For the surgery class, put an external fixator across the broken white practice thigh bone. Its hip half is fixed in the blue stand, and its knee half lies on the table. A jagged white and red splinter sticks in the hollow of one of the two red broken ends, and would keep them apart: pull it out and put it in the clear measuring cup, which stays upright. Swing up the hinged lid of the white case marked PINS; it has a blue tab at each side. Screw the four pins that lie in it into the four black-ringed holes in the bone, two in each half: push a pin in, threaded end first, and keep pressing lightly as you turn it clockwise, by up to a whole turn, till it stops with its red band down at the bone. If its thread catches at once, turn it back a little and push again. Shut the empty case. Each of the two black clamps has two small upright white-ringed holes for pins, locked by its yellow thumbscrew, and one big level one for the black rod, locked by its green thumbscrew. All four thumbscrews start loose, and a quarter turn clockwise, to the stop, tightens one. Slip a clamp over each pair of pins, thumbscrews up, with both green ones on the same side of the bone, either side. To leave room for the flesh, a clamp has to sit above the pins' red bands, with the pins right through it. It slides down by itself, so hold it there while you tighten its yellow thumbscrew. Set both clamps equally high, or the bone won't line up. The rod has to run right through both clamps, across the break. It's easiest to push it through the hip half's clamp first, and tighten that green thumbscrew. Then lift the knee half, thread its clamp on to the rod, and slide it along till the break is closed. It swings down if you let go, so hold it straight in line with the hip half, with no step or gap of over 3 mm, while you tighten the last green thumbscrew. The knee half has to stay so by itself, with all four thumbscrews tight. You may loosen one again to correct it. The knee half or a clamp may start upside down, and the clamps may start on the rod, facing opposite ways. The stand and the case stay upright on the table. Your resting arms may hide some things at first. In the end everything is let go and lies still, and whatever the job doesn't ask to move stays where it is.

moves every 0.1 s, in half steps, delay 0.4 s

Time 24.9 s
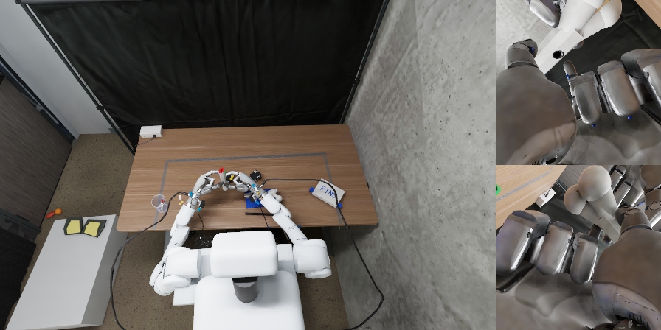C557 R465797418402517489511500401026e567792317 L462790419599496512488501599042e409787299

L500500500500500500478
L500500500500500500478
L500500500500500500478
hold
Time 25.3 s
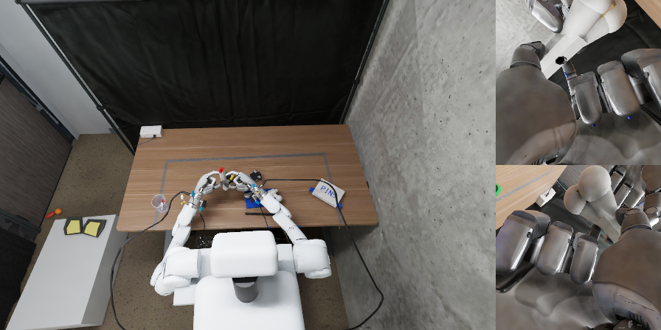C557 R465797418402517489511500401026e567792317 L463790419599496512488501599025e409787299

hold
hold
hold
R498500498500498500521
R498500498500498500521
R498500498500500500517
R502504502
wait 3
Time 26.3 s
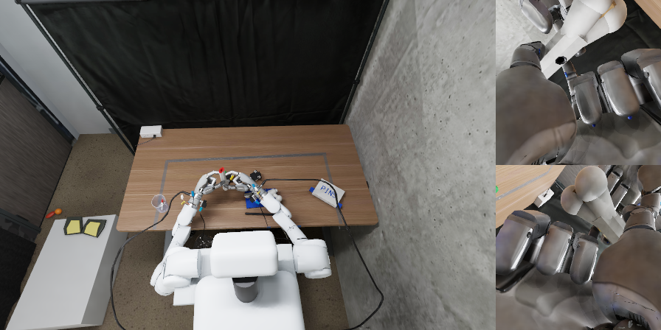C557 R465797418402516489512500401041e567792318 L463790419599496512488501599025e409787299

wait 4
R528494504
R554490507
R567494514504498492500 L488512493499500516490
R561500515507496484500 L479526487498500532490
R547504521509496476500 L469528484498500538490
R535506524511496475500 L469526482498500538490
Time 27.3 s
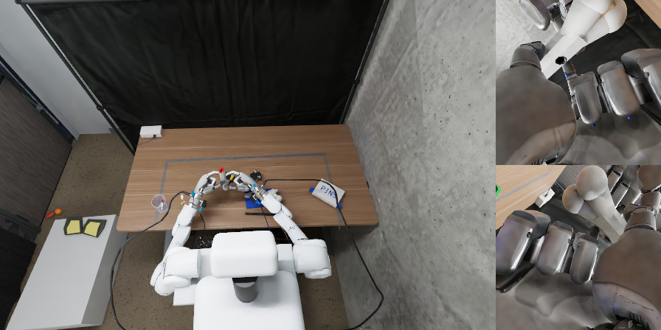C557 R470796418402516489511499401041e569791317 L463790419599496512488501599025e408786298

R525510525514492469500 L471526482498500538490
R522516529514492465500 L471526482498500538490
R520514531514492463500 L473526482498500538490
R519514527514490463500 L473526482498500538490
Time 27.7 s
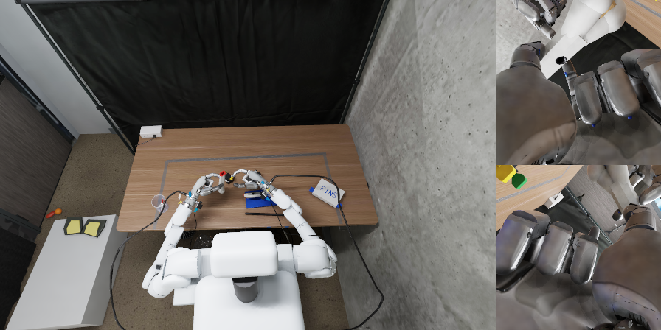C557 R479799421406530487515502401041e577788320 L459796416597521511489499599025e401782294

R517514525514490463500 L473524482498500538490
R519514527514490463500 L473524482498500538490
R517516525514490463500 L473524482498502538490
R517516527516490463500 L473526480498502538490
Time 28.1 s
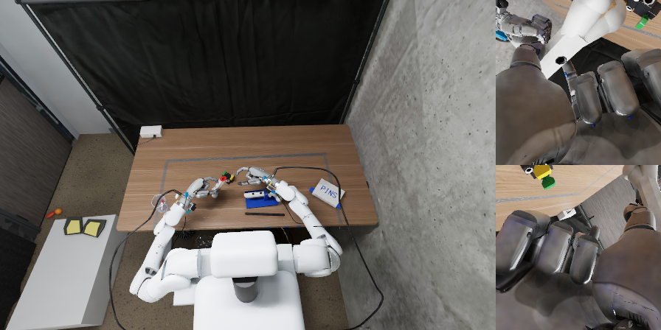C557 R483804426418555485522506403041e582783327 L454802413588546510490498599025e393776289

R517516527514490463500 L473526482498500538490
R517516527514490463500 L475526481498500538490
R515514527514490463500 L477526481498500538490
R515516525514490465500 L477526481496502538490
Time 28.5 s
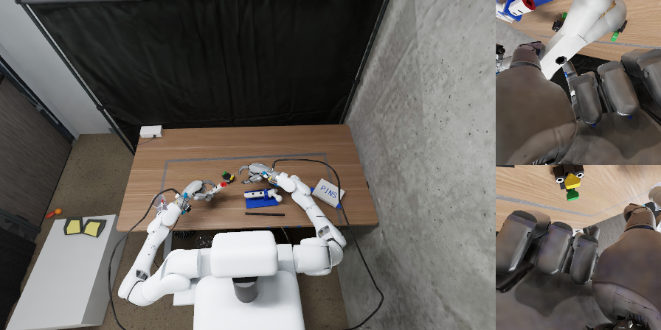C557 R487809431437576487530508405041e585778335 L449808410572568509491497600025e386769285

R515516525514490465500 L477526481496502538490
R515518525514490463500 L477524483498500538490
R515518525514490463500 L479524483498500538490
R513516525514490463500 L481526481498502536490
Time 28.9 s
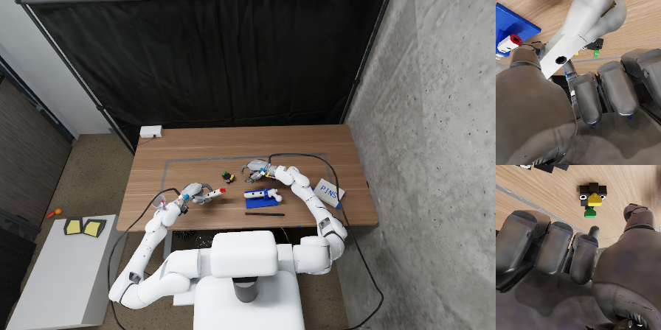C557 R491814436460591491538508408041e586773342 L444815406551586506492497600025e382763282

R511516523512492467500 L483524483498502534490
R507512518510492472500 L487522483496502528490e485476511
R505510514507494478500 L491518485497502522490e487480511
R504506508505496486500 L494510492499500514490
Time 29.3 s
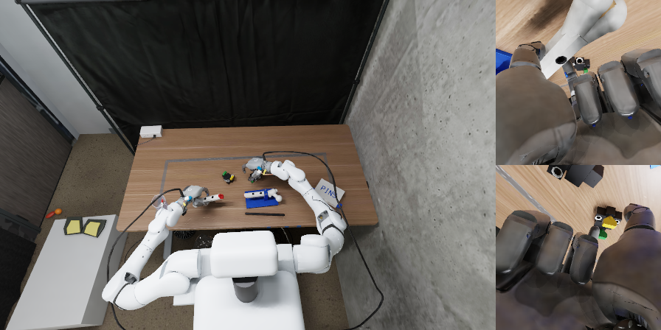C557 R496820442489599500546505411041e585769349 L438821403523597505493496600025e379757282

R502506506503496488496 L496508494499500510490
R506508508503496488500 L494510494499500512490
R504506508505496488500 L492510494499500514490
R506508508505496486500 L494508494499500514490
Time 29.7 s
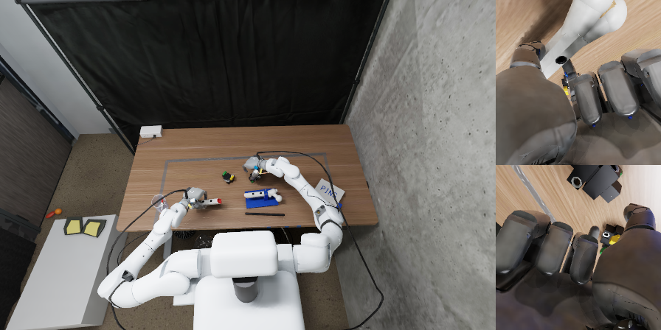C557 R497822444501600504549503413041e583767353 L436824401510599504494497600025e377754283

R504508506505496486500 L494508496499500514490
R502506506505498488500 L496508496499500510490
R500502502502498494500
hold
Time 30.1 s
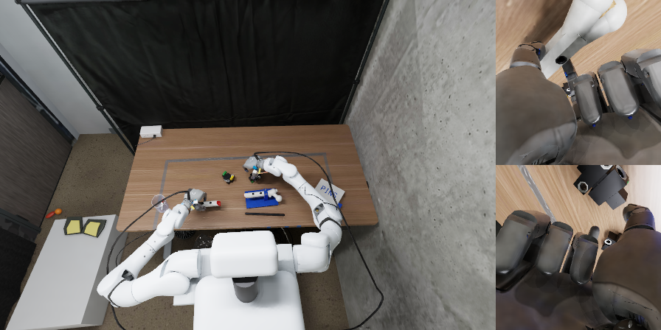C557 R499824446510599507551501414040e582765355 L434826399501600503495497600025e376754284

R496498500 L498496502
L498496504
L498498504
hold
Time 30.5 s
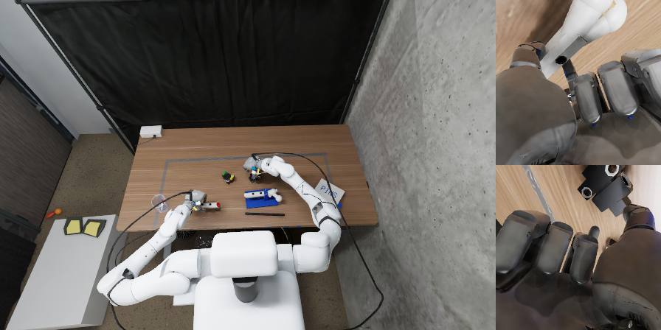C557 R499825446515598509552500415040e581765356 L434828398497600502495498600025e376754285

hold
hold
R500518498 L500524500
R502534494498500502500 L500542500
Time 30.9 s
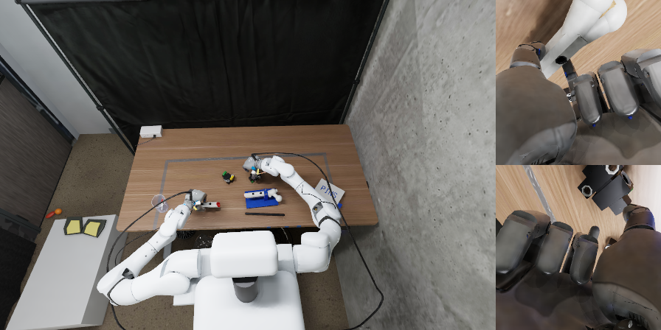C557 R499824446515598509552500415040e581765356 L434827399497600503495497600025e376754285

R504536492 L502540496
R504530494 L504532496
R500520496 L502528500
R500518496 L502528498498502500490
R502516496 L502522498
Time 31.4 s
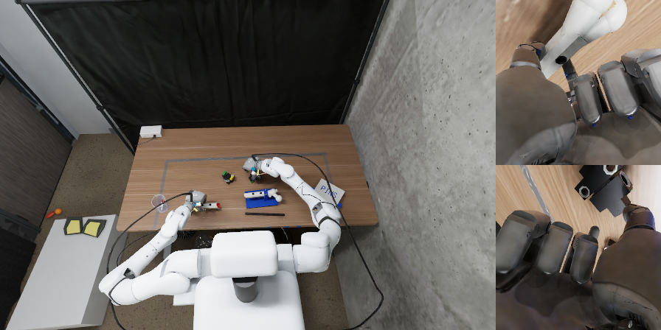C557 R499829446514599509553500415040e580766355 L433833399496600503495497600025e377756285

R502512498 L502516500
R502514498 L502512500
R500516500 L502512500
R502520498 L502512500
